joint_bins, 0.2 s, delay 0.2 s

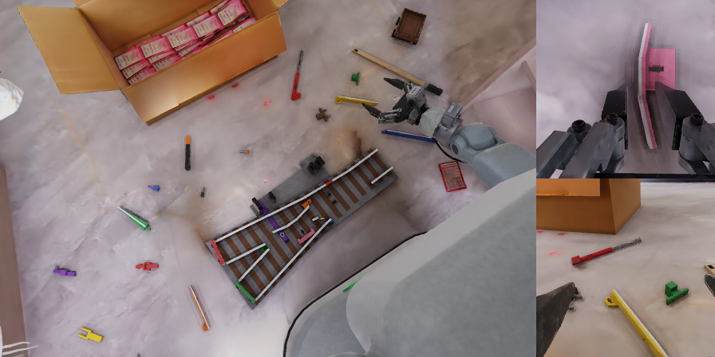R joints -82 72 38 65 16 27 -31, 414 -323 101, 92 28 -27, 29 -96 -1, 101. L joints 61 -14 62 -64 -133 -23 12, 124 711 35, 40 29 -87, 60 -80 1, 22. Camera 151 199 1089, 21 -14 -97, -55 -84 0

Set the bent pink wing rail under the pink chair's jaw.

128 128 128 128 128 128 128 255 128 125 128 133 128 130 129 55
